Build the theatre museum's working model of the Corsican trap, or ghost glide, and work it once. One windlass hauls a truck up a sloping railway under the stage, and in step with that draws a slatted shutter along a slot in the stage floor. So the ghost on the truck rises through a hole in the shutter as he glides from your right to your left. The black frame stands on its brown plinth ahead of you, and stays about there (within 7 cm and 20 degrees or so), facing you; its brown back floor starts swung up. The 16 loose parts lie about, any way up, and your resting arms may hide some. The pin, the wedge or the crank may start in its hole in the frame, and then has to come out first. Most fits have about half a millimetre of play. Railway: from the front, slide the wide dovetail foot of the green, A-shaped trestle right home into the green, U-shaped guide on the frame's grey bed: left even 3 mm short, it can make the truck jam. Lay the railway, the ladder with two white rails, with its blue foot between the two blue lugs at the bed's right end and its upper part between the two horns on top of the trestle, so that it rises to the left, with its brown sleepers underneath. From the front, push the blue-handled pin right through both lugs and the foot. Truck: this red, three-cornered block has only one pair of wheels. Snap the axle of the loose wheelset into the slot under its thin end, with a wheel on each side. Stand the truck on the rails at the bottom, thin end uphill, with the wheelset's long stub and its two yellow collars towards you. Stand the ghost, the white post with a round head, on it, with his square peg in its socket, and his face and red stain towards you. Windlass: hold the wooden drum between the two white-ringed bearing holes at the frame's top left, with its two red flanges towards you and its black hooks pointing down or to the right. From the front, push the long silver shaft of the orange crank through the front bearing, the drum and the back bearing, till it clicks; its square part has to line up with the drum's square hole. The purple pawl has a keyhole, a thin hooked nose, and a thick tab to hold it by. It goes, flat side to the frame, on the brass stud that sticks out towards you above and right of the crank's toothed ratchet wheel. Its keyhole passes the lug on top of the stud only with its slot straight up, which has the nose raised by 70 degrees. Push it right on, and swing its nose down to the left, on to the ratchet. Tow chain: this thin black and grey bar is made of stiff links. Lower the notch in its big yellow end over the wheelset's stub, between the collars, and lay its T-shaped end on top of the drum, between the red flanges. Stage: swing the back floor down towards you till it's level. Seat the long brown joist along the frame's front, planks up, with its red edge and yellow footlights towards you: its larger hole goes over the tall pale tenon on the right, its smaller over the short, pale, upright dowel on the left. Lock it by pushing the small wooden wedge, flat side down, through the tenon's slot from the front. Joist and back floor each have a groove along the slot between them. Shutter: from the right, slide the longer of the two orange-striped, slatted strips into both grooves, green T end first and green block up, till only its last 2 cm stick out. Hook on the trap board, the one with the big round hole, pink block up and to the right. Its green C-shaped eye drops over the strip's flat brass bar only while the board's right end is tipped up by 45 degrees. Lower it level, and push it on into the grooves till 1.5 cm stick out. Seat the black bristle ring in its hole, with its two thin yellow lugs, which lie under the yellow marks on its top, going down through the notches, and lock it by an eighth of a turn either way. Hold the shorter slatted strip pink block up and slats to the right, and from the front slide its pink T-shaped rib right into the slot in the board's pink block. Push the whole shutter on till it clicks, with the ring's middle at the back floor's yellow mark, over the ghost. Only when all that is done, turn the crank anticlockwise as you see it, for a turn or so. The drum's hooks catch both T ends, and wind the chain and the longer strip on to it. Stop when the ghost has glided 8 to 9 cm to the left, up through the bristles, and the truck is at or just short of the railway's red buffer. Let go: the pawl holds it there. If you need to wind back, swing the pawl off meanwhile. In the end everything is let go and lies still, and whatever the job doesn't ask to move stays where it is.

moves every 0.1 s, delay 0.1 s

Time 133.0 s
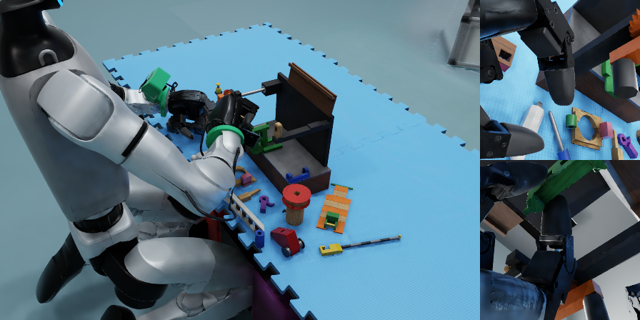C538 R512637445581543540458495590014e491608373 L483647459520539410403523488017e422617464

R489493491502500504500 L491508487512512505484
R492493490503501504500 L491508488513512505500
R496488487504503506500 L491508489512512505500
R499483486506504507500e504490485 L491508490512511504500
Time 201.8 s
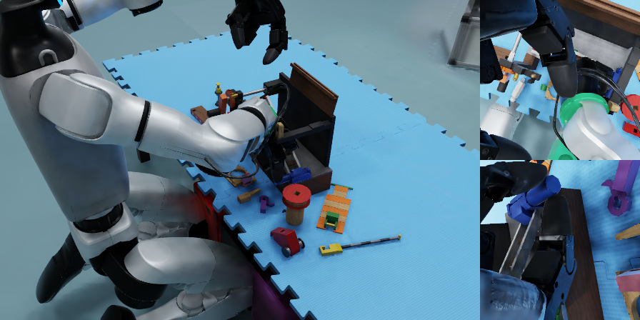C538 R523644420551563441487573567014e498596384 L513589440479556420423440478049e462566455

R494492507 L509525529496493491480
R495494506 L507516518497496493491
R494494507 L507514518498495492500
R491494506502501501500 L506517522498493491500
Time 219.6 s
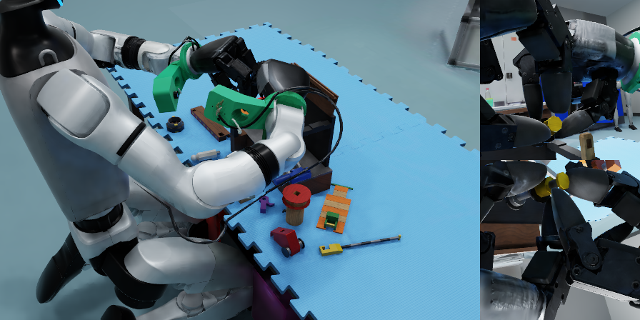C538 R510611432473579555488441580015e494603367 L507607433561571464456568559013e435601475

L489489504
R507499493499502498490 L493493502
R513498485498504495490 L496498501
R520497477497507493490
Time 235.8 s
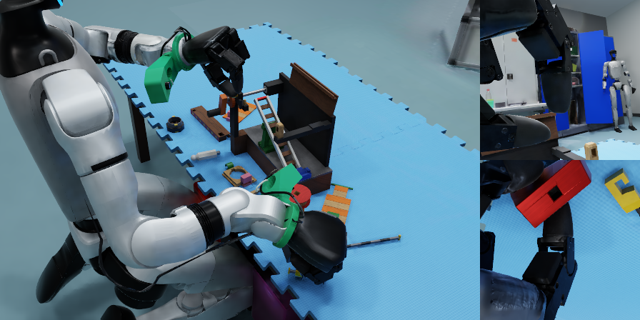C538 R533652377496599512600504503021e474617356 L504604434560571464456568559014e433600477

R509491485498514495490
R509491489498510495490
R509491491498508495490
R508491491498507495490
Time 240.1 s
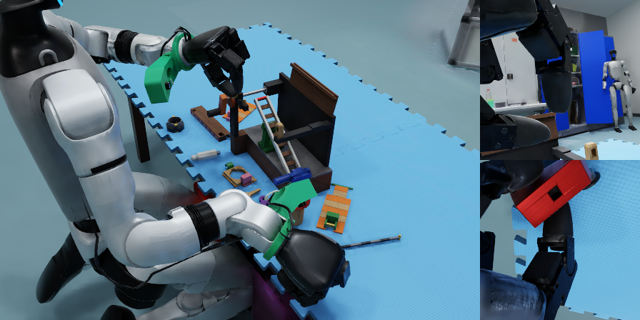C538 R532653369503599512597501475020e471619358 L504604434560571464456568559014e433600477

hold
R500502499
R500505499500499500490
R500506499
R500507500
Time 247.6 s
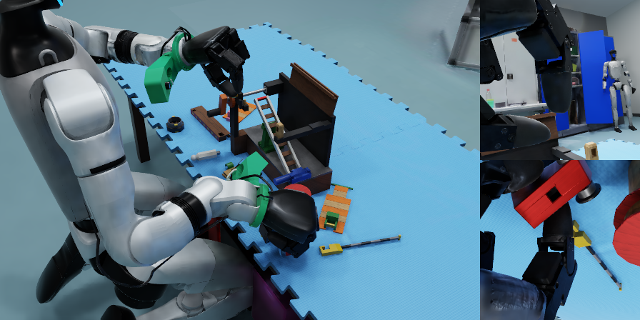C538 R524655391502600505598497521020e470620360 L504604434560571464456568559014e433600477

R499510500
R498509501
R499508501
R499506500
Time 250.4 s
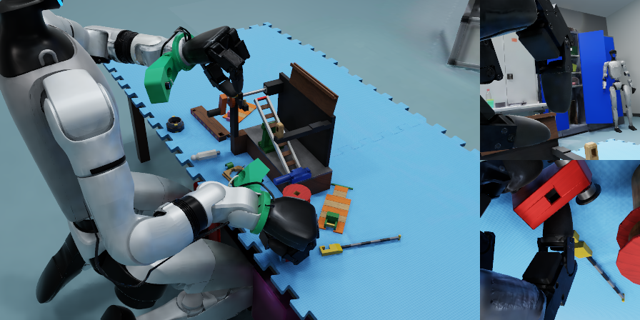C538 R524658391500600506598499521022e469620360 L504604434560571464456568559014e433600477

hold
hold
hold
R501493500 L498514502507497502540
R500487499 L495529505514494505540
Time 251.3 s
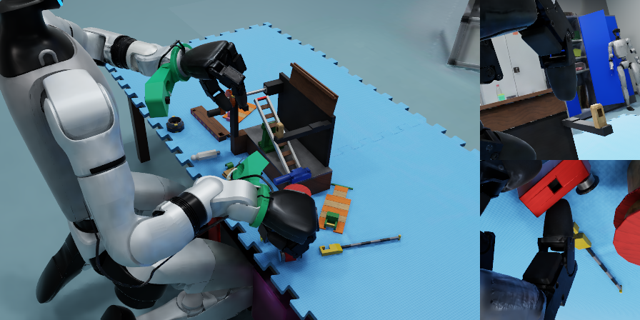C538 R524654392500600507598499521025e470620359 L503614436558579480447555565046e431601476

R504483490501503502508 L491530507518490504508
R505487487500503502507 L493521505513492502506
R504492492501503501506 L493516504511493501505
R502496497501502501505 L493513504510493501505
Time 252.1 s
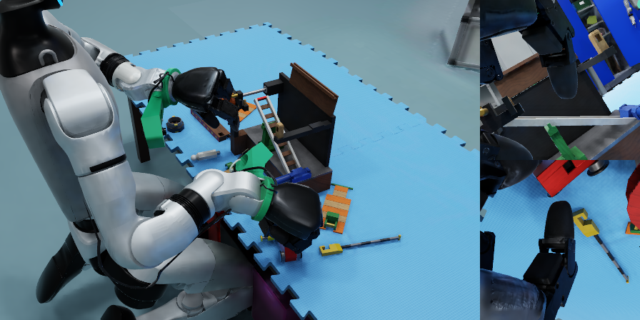C538 R524649389497600509598501519029e471618357 L498628441553584516430531565050e428606474

R502499499 L496505500504497500500
R502499499 L495504500504497500500
L494505500505496500500
L495504499504497499500
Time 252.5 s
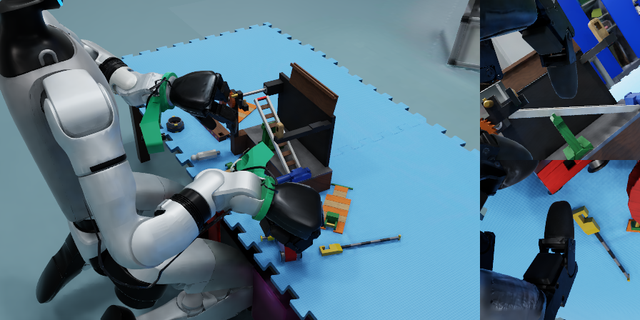C538 R524648389497600509598501519030e472618357 L497630442551583523427528562051e427607473

L497502498
L498500498
L498500497
L498500497
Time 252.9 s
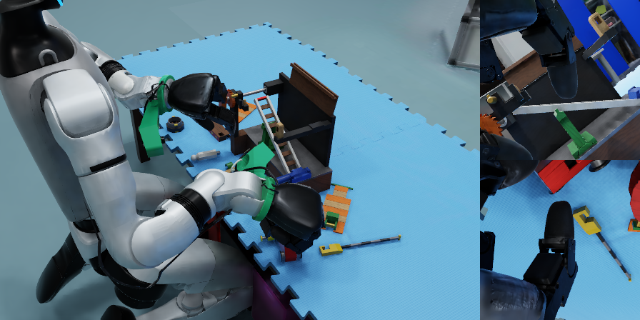C538 R524648389497600509598501518030e472618357 L496631442551582525426527562051e427608473

L498501497
L499501498
hold
hold
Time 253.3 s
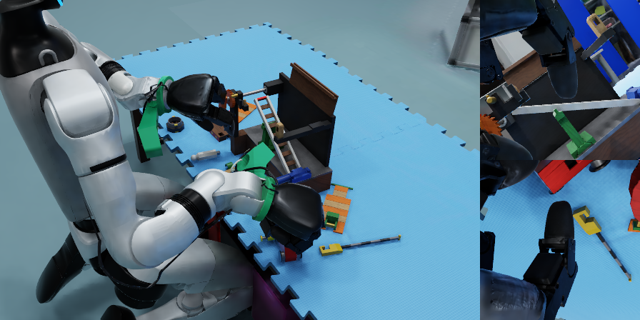C538 R524648389497600509598501518030e472618357 L496631442551582525426527562051e427608473

hold
R500505501
R500509501
R500511501
R499508501
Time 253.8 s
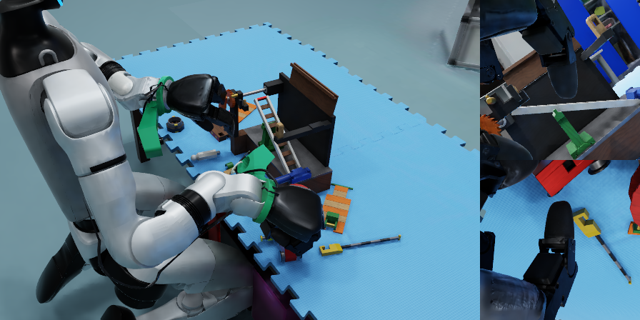C538 R525650389497600509598501518030e471618357 L496631441552582525427527562051e427608473

R499508501
R498508501
R498509501
R498508501501500500494
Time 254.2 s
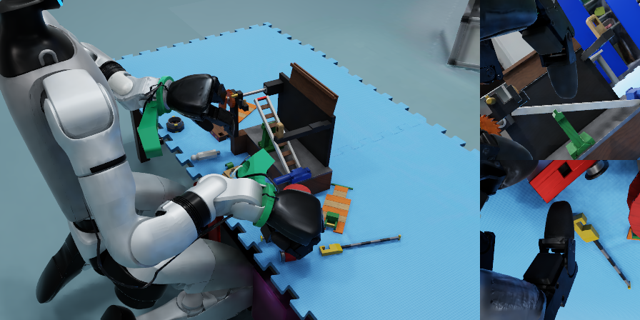C538 R525652389498600509598501518030e471619358 L496631441552582525427527562051e427608473

R498507501500500500494
R498505501
R498505500
R498503501500499501472
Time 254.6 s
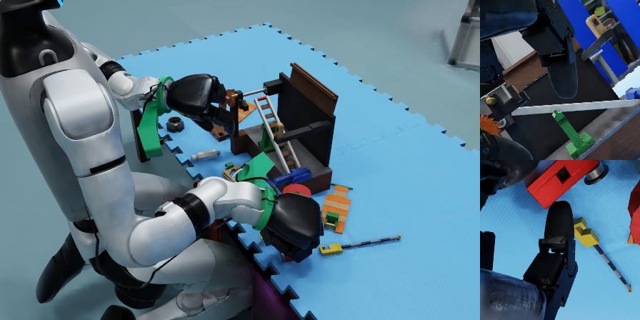C538 R525654389498600509598501518029e470619359 L496631441552582525427527562051e427608473

R498503502501499501472
R498502501501499501482
R498502501500500501484
R498502501500500500484
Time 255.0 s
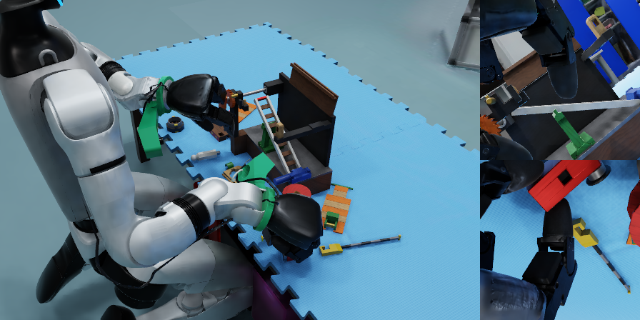C538 R525654389498600509598501519020e470619359 L496631441552582525427527562051e427608473

R498502500500500500484
R498502500
R498502500
R498502500
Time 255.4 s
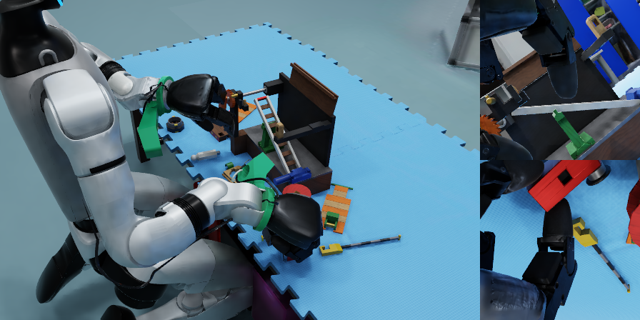C538 R525654389498600509598500519020e470619359 L496631441552582525427527562051e427608473

R498502500
R498502500
R498502500
R498502500
R498502500
R498502500
R498502500
R498502500
R498502500
R498502500
R499494500
R499487500
R496480500502499502490
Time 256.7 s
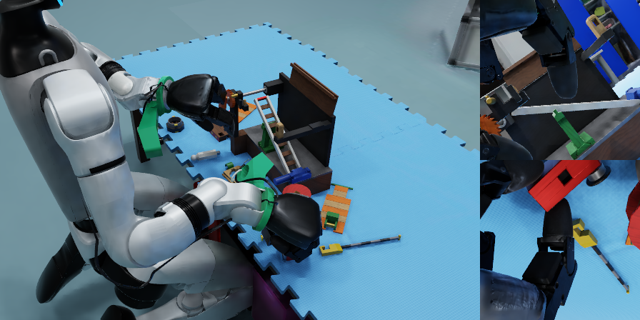C538 R524654390497599509598502519020e470619358 L496631441552582525427527562051e427608473

R496474500505498501490
R494473502508496501490
R494473504510495502490
R495473509512493502490
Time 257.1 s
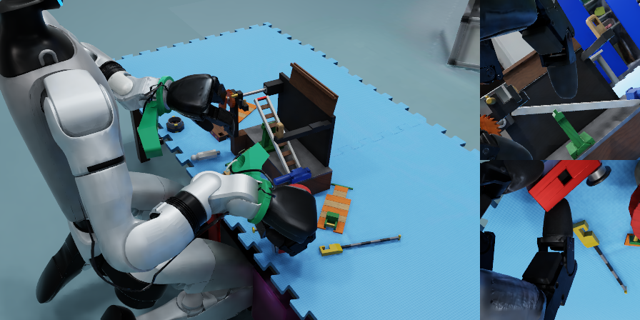C538 R520647389490598516597506523020e470617355 L496631441552582525427527562051e427608473

R497471513512492501490
R502470516512493499490
R507470517511494498490
R514471522512496497490
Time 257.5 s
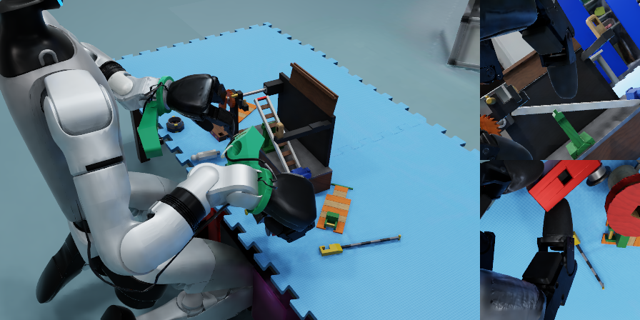C538 R519641393485595526595506530020e471616353 L496631441552582525427527562051e427608473

R519473525512496497490
R520479528512497498490
R519486529512498499490
R517490532512498500490
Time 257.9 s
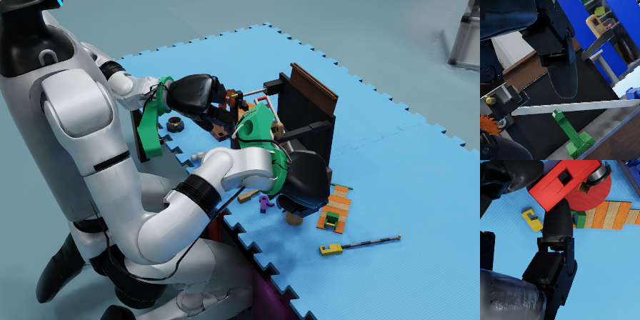C538 R525634404485591540593500535020e476616359 L496631441552582525427527562051e427608473

R516491533511498501490
R514493534510498501490
R512495533509497501490
R508496524506497500490
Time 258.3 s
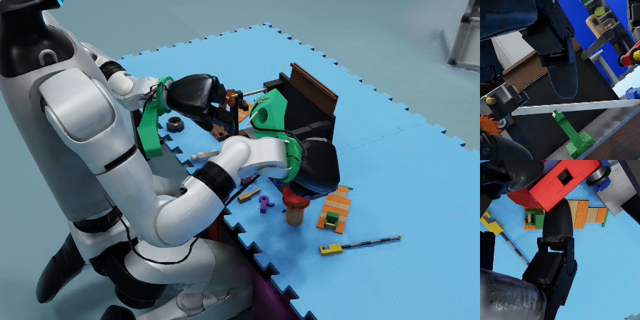C538 R529633415481585550593499537020e480617367 L496631441552582525427527562051e427608473

R506496521505498500490
R504495520505498499490
R504495522506498499490
R504494519505498499490
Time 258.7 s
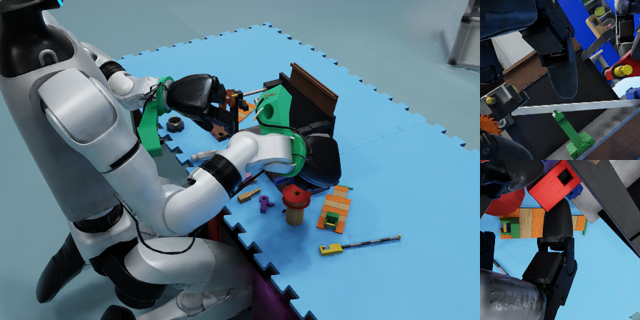C538 R530635421479582553593499538020e482617372 L496631441552582525427527562051e427608473

R504493514504498499490
R503493512503498498490
R503493512503498498490
R502493514503498498490
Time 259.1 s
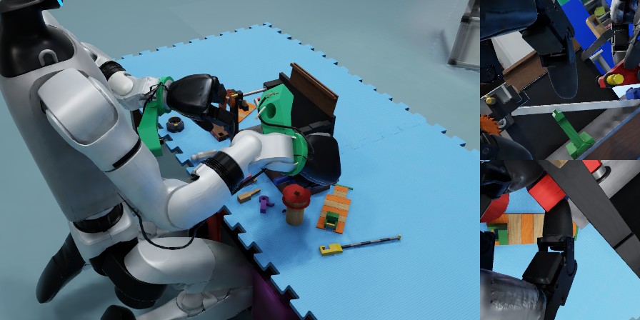C538 R530636423478581554592500538020e482617374 L496631441552582525427527562051e427608473

R502492513503498498490
R502493514503498498490
R502493512503498498490
R502492509503498498490
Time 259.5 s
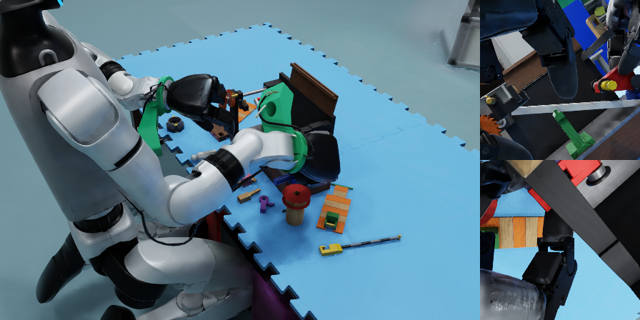C538 R531636426477580555592500539020e483617376 L496631441552582525427527562051e427608473

R501492507502499498490
R501493506
R501493506
R500492506502498499490
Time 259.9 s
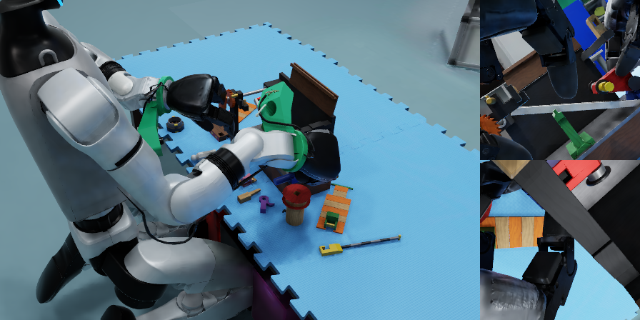C538 R531636427477580555592499539020e483616377 L496631441552582525427527562051e427608473

R501493504
R501495503
R501496501
R501497500
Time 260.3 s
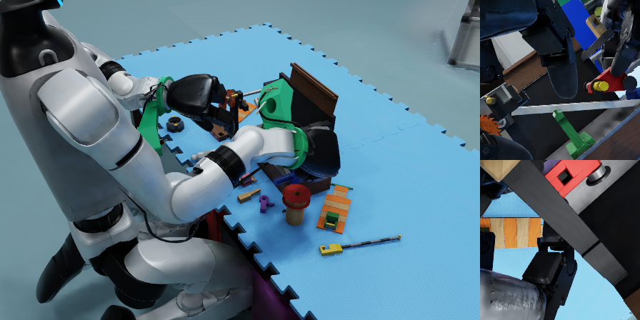C538 R531635428477579556592499540020e483616377 L496631441552582525427527562051e427608473

R501498500
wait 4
R500502501502499500490
R499504501504498501490
R499506502503499501490
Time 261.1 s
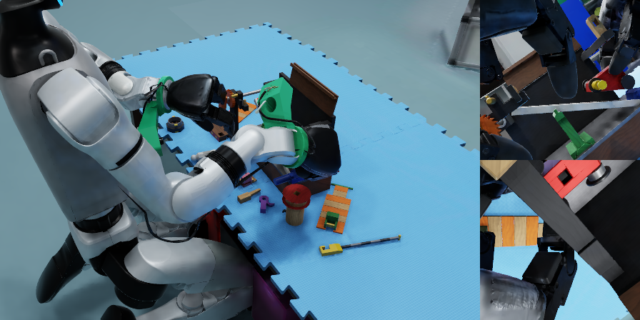C538 R531634428477579557591496541020e483616377 L496631441552582525427527562051e427608473

R498509502
R498510502
R498510502
R497510503
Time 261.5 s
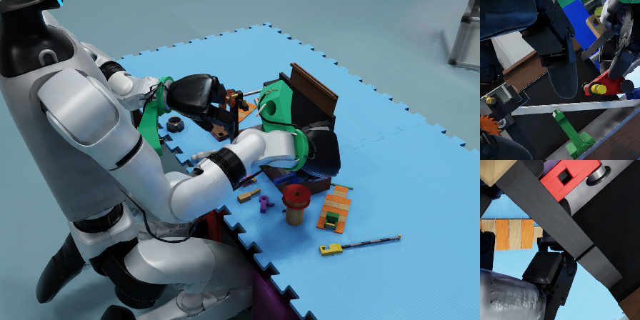C538 R531636429477578559591496541020e483617378 L496631441552582525427527562051e427608473

R497510503
R497508502
R497506501
R497505501
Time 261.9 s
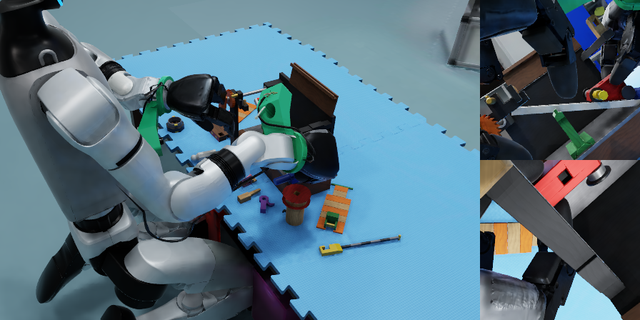C538 R531637430477578559591496541020e482617378 L496631441552582525427527562051e427608473

R497504500
R498504500
R498504500
R498504500
R498504500
R498503500
R498503500
R498503500
R498503500
R498503500
R498502500
R498502500
R498502500
R498502500
R498502500
R499502500
R499502499
R499502499
R498500498500501501490
R498498497500502501490
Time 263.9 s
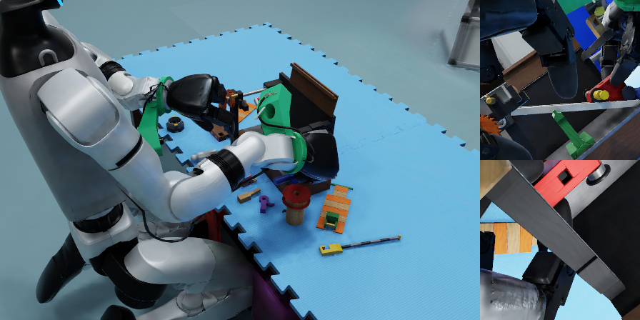C538 R531638430478578559591496541020e482617378 L496631441552582525427527562051e427608473

R498497498
R499498498
R501497499
R501496499
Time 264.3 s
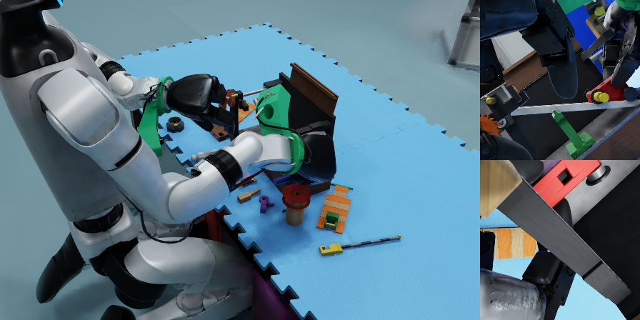C538 R530638430477577559592497539020e482617378 L496631441552582525427527562051e427608473

R502497499
R502497499
R502497499
R502497499
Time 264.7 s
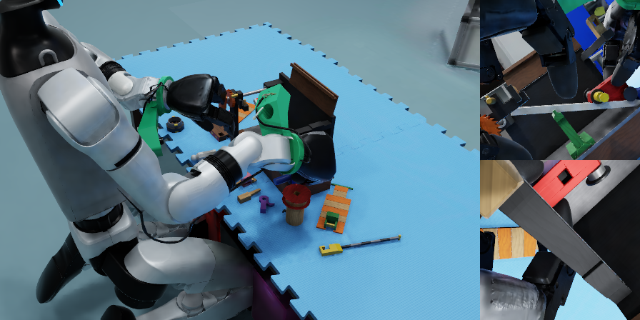C538 R529638429477577559592498540020e482617378 L496631441552582525427527562051e427608473

R502497500
R502498500
R502499500
R502498500
R501499500
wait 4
R502498500
R503498499501500500490
R502498499
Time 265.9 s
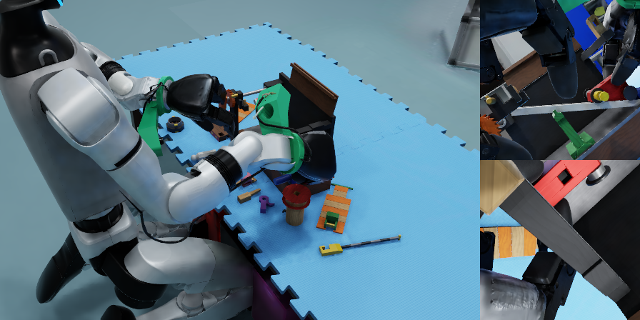C538 R530637429477577559592497539020e482617378 L496631441552582525427527562051e427608473

hold
hold
hold
R500502501
R499503502501499501490
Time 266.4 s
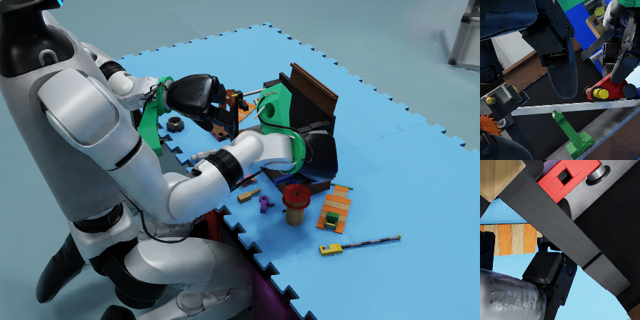C538 R530637429477577559592497539020e482617378 L496631441552582525427527562051e427608473

R499504503
R498504504
R498503503
R499503502
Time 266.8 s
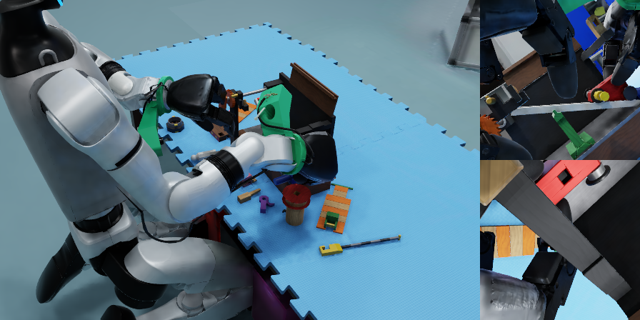C538 R530638429477577560592497540020e482617378 L496631441552582525427527562051e427608473

R498503502
R498502502
R498502502
R498503502
